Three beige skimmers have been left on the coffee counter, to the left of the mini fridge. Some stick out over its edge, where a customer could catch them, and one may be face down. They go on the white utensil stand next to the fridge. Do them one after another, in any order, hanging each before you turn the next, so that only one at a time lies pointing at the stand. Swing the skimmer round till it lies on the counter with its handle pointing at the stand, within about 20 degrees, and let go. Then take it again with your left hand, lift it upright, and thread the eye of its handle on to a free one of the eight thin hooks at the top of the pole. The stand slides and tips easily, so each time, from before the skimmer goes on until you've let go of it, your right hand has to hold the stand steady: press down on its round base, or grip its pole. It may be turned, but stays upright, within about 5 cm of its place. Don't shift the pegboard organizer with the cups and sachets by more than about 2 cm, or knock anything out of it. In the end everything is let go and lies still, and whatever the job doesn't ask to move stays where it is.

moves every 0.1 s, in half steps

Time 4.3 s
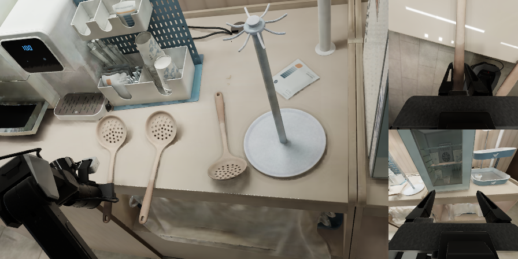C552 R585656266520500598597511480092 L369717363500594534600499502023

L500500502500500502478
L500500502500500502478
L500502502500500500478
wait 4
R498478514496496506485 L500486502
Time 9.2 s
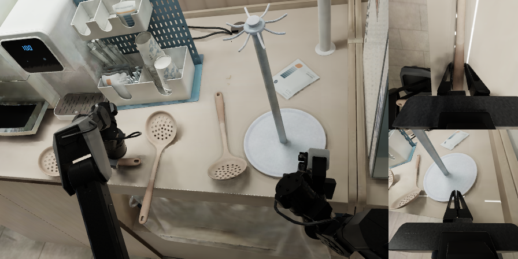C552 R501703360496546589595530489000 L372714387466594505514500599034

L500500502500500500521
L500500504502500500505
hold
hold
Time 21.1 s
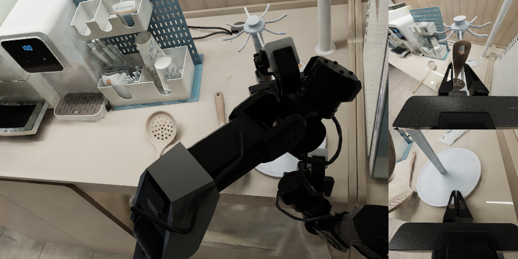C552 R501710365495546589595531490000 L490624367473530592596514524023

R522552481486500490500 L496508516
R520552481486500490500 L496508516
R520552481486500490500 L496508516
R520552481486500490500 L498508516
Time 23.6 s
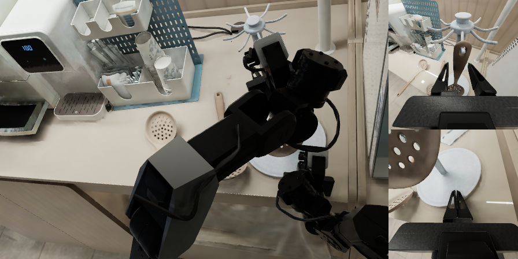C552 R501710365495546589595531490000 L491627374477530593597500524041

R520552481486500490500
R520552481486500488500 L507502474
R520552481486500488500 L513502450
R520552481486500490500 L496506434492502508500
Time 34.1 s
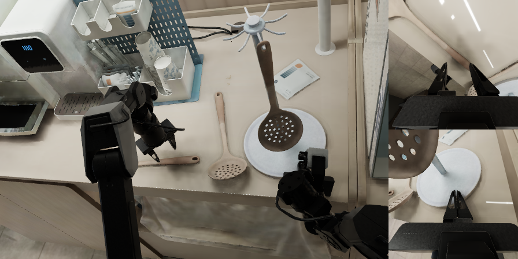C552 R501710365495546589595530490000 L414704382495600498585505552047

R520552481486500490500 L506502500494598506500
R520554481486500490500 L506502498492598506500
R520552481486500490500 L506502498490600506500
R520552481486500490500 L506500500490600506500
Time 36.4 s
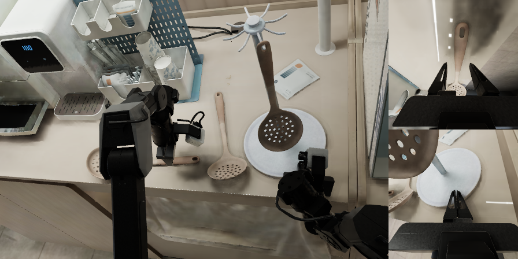C552 R501710365495546589595530490000 L417710382483598502491500400047

R520552481486500490500 L500542496
R520552481486500490500 L498532496
R519552479486500490500 L498516498500500500460
R520552481486500490500 L498508498500500500460
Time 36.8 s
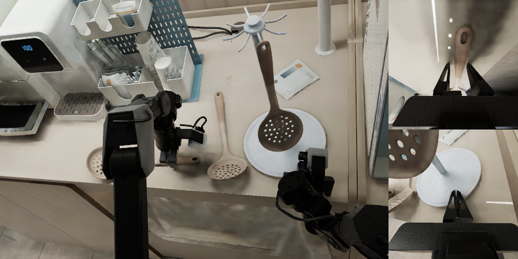C552 R501710365495546589595530490000 L417714382483598502491500400029

R520552481486500490500 L498504496498498500465
R520552481486500490500 L498504496498498500478
R520552481486500490500 L498506496498500500478
R520552481486500490500 L498506496498500500478
R520552481486500490500 L500504496
R520552481486500490500 L500504496
R520552481486500490500 L500504498
R520552481486500490500 L500504498
R520552481486500490500 L500504498
R520552481486500490500 L500504498
R520552481486500490500
R520552481486500490500
R520552481486500490500 L500482498502498496490
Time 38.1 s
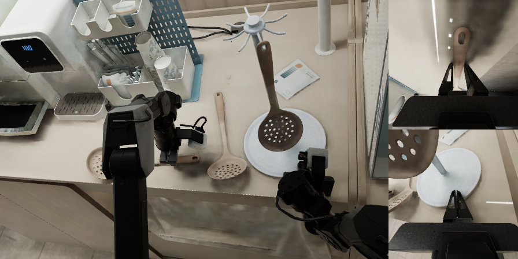C552 R501710365495546589595531490000 L417714382483598502492500400023

R520552481486500490500 L502458498504496492490
R520552481486500490500 L522422493512490482490
R520552481486500490500 L538390493519484475490
R520552481486500490500 L552374493525484473490
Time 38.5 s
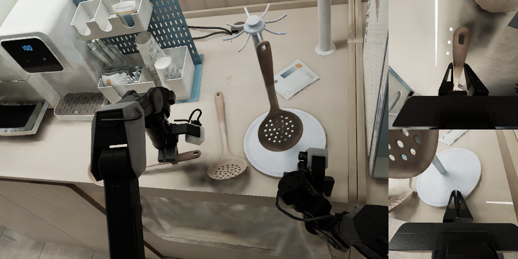C552 R501710365495546589595531490000 L422703379495600504501504400023

R520552481486500490500 L558376492529484473490
R520554481486500490500 L566382486527486471490
R520552481486500490500 L566384484525486471490
R520552481486500490500 L564384484525484471490
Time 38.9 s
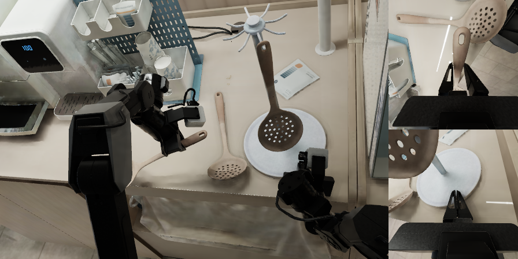C552 R501710365495546589595531490000 L434684376513597519516516403023

R520552481486500490500 L564384482527484471490
R520552481486500490500 L564382482527486471490
R520552481486500490500 L564380482527486471490
R520552481486500490500 L564382482527486469490
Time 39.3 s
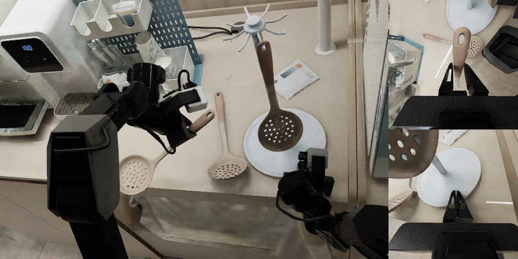C552 R501710365495546589595531490000 L446665372529590534532524409023

R520552481486500490500 L565382480529486469490
R520552481486500490500 L563384478529484469490
R520554481486500490500 L563384478531484467490
R520552481486500490500 L561388478533482461490
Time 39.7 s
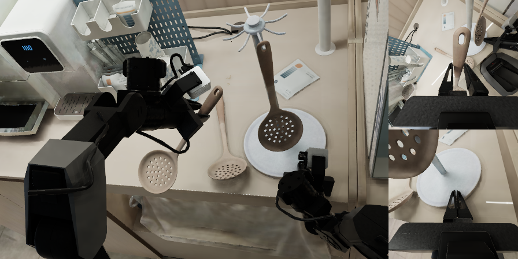C552 R501710365495546589595531490000 L457647369541575552551529419023

R520552481486500490500 L561390478535482459490
R520552481486500490500 L557394476537480457490
R520552481486500490500 L557396476539476453490
R520552481486500490500 L554416485539476453490
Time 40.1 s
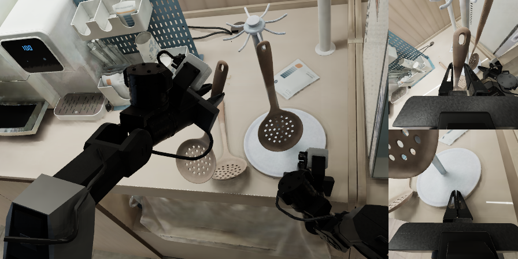C552 R501710365495546589595530490000 L468630367548547574573525437023

R520552481486500490500 L554436491537478455490
R520552481486500490500 L540468505525488471490
R520552481486500490500 L532490513514498488490
R520552481486500490500 L512490514506500496490
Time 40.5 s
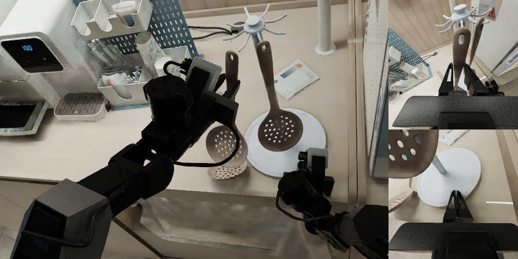C552 R501710365495546589595530490000 L475628369547531583582520446023

R520552481486500490500 L504484504506500496490
R520552481486500490500 L502472496508500496490
R520552481486500490500 L502470496508500496490
R520552481486500490500 L500474494506502496490
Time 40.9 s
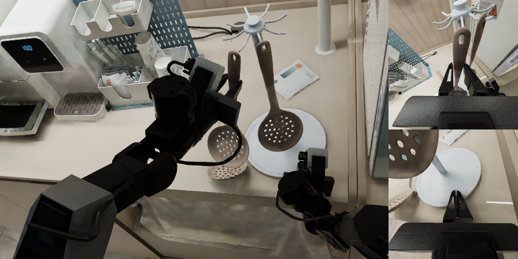C552 R501710365495546589595530490000 L476628369547531583582520446023

R520552481486500490500 L500474494506500496490
R520554481486500490500 L500478496506500498490
R520552481486500490500 L500486498
R519554479486500490500 L500492500
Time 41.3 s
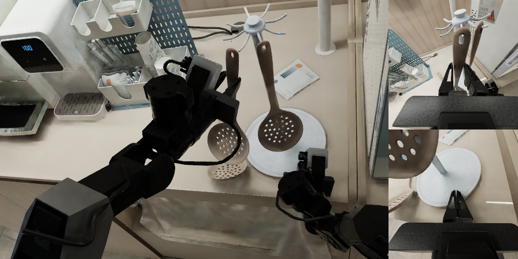C552 R501710365495546589595531490000 L476626369547528583582520447023

R520554481486500490500 L500496500
R520552481486500490500
R520552481486500490500
R520552481486500490500
R520552481486500490500 L504502502
R520552481486500490500 L508506504
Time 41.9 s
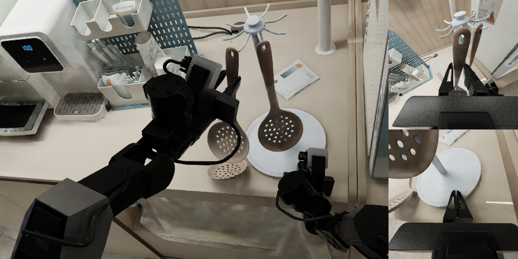C552 R501710365495546589595531490000 L476625369548528584582521447023

R520552481486500490500 L512508506
R520552481486500490500 L512510510
R520552481486500490500 L510510510
R520552481486500490500 L508510512
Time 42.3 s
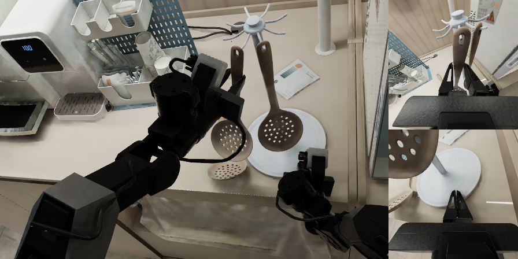C552 R501710365495546589595531490000 L478626370548528583582521446023

R520552481486500490500 L510508514
R520552481486500490500 L508506512
R520552481486500490500 L508508512
R520552481486500490500 L508510512
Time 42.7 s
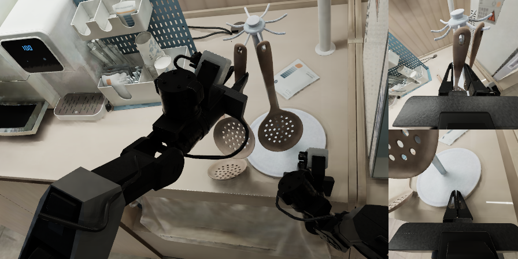C552 R501710365495546589595531490000 L479627372548528583582521446023

R520552481486500490500 L508508512498500498490
R520552481486500490500 L510510510498500492490
R520552481486500490500 L512508508500500486490
R520552481486500490500 L508512506500502490490
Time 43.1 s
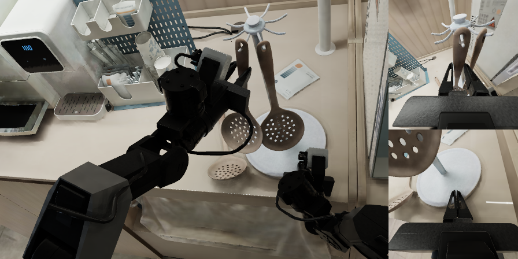C552 R501710365495546589595531490000 L481627374549523584583516447023

R520552481486500490500 L510518504498502490490
R520552481486500490500 L510516506498502486490
R520552481486500490500 L508514504500502490490
R520552481486500490500 L504512502
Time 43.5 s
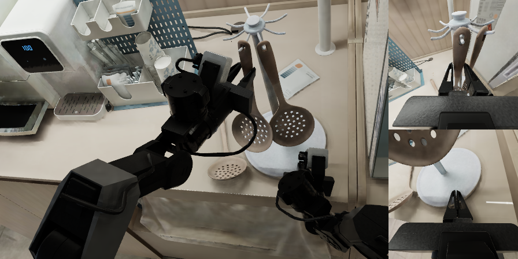C552 R501710365495546589595531490000 L483628375552520583583511446023

R520552481486500490500 L502510500
R520552481486500490500 L500506500
R520552481486500490500 L500506500
R520552481486500490500 L500508500
R520552481486500490500 L500506500
R519552479486500490500 L500504500
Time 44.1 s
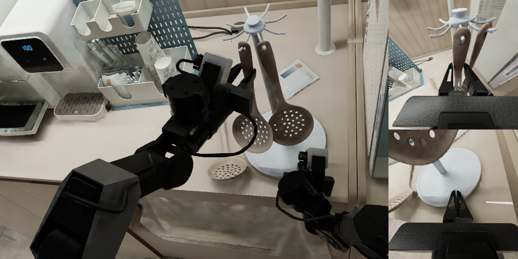C552 R501710365495546589595531490000 L483629375552520583583510446023

R520552481486500490500
R520554481486500490500
R520552481486500490500
R520552481486500490500 L500500500500500500519
R520552481486500490500 L500500500500500500519
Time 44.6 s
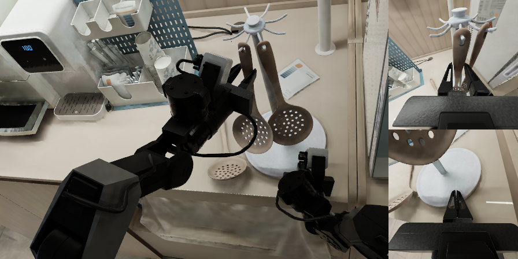C552 R501710365495546589595531490000 L483629375552520583583510446031

R520552481486500490500 L500502500500500500516
R520552481486500490500
R520552481486500490500
R520552481486500490500
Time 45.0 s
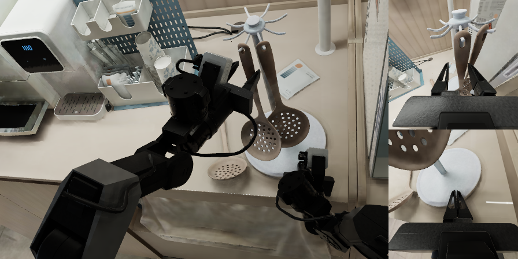C552 R501710365495546589595531490000 L483628375552519583583510446040

R520552481486500490500
R520552481486500490500 L485502476
R520552481486500490500 L473500455
R520552481486500490500 L444508441484490500500
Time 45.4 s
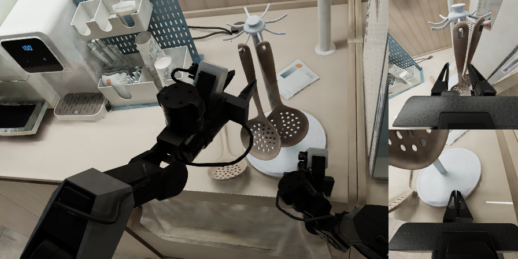C552 R501710365495546589595531490000 L479630369551522583584509446040

R520552481486500490500 L422522442470482501500
R520552481486500490500 L410550482448464505500
R520554481486500490500 L407568522434452508500
R520554481486500490500 L434582566438454510500
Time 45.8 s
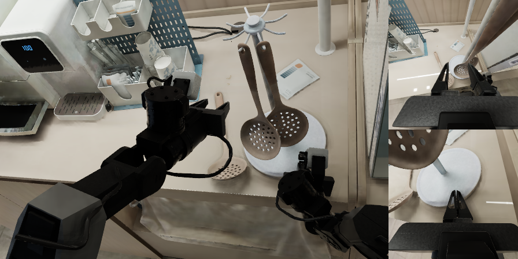C552 R501710365495546589595531490000 L464640367530553579594495467040

R520552481486500490500 L454586589448458509500
R520552481486500490500 L473600599458466509500
R520552481486500490500 L481604597466470509500
R520552481486500490500 L482610588472474507505
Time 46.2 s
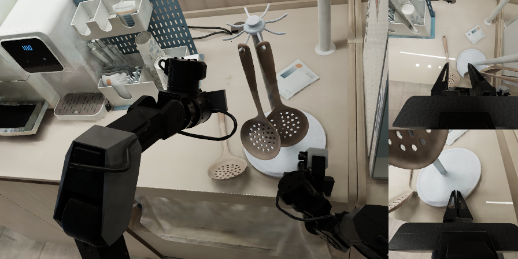C552 R501710365495546589595531490000 L459659384510574566599494492041

R520552481486500490500 L484614582474478507505
R520552481486500490500 L480620575476478507505
R520552481486500490500 L480624569478480507500
R520552481486500490500 L479624557482484506500
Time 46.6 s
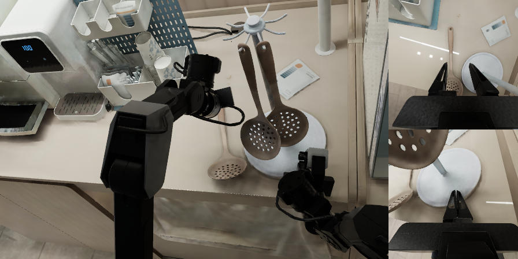C552 R501710365495546589595531490000 L456682398500584554600497506046

R520552481486500490500 L479622549484484506500
R520552481486500490500 L483608536490490504500
R520552481486500490500 L489596530496496504500
R520554481486500490500 L493572522
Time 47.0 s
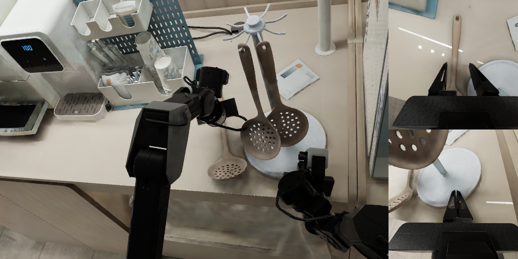C552 R501710365495546589595531490000 L454703404494587548599500512046

R520552481486500490500 L494552518
R520552481486500490500 L496524512
R520552481486500490500 L496506506
R520552481486500490500 L496496504
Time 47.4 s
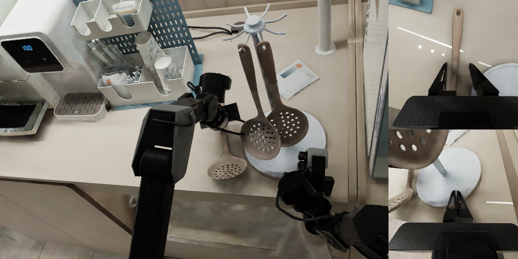C552 R501710365495546589595531490000 L454708405494588548599500512046

R520552481486500490500 L496494506
R520552481486500490500 L496496504
R520552481486500490500 L496496504
R520552481486500490500 L496498502
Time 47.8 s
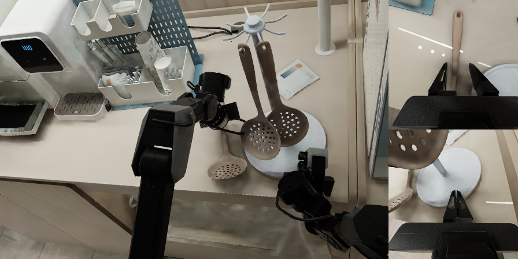C552 R501710365495546589595531490000 L453708406494587548599500512046

R520552481486500490500
R520552481486500490500
R520552481486500490500
R520552481486500490500
R520552481486500490500 L498506506500502500500
R520552481486500490500 L496514512500504500500
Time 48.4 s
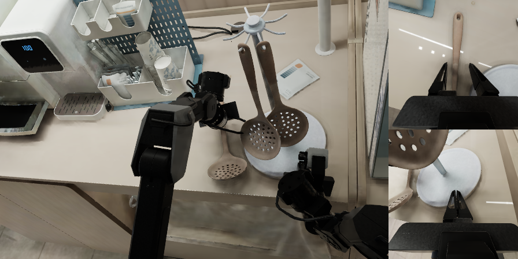C552 R501710365495546589595531490000 L453707407494587549599501511046

R520552481486500490500 L492524518500506498500
R520552481486500490500 L491536520498508498500
R520552481486500490500 L492534518498506498500
R520552481486500490500 L496528514
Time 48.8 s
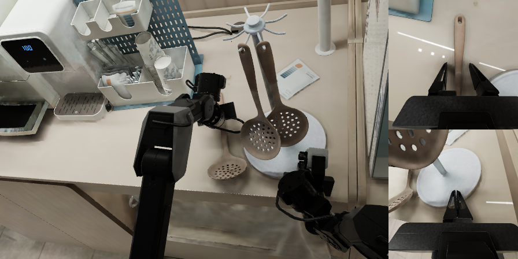C552 R501710365495546589595531490000 L451712411496587550600500507046

R520552481486500490500 L502522508
R520552481486500490500 L502520506
R520552481486500490500 L502514502500502500460
R520552481486500490500 L502510498498502500460
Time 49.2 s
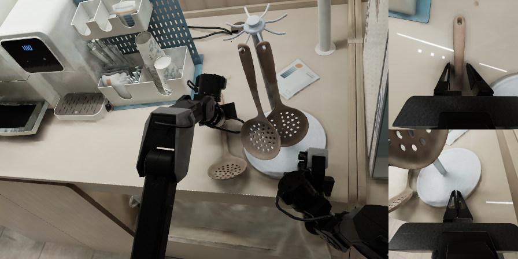C552 R501710365495546589595531490000 L451714412496586550600500507027

R520552481486500490500 L502508496498500500467
R520552481486500490500 L502508496498500500482
R520552481486500490500 L502508496498500500482
R520552481486500490500 L502506496498500498482
R520552481486500490500 L502506498
R520552481486500490500 L502506498
R519552479486500490500 L502506498
R520552481486500490500 L500506496
R520552481486500490500 L500504498
R520552481486500490500 L500506498
R520552481486500490500 L500504498
R520552481486500490500 L500504498
